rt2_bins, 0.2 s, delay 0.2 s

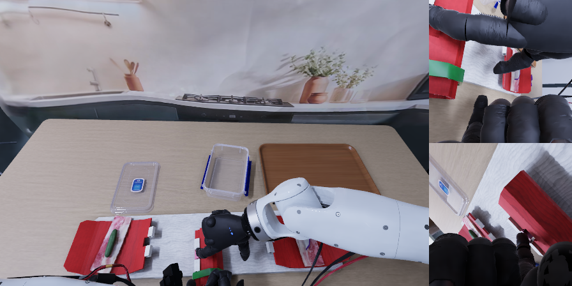R 324 -26 88, 8 -5 -100, -6 -100 4, 89, tips -42 -97 208, -33 -212 200, -10 -146 111, 0 -145 100, 18 -139 91. L 249 -18 98, 64 -4 -76, -7 -100 -1, 91, tips -25 87 210, -15 203 208, -2 137 116, 12 137 103, 26 136 94. Camera 84 -9 698, 69 0 -72, -1 -100 0

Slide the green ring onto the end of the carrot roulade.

0 127 132 120 129 128 128 16 128 128 128 128 128 128 128 128 128 128 128 128 128 128 128 126 128 133 128 128 128 9 128 128 128 128 128 128 128 128 128 128 128 128 128 128 128
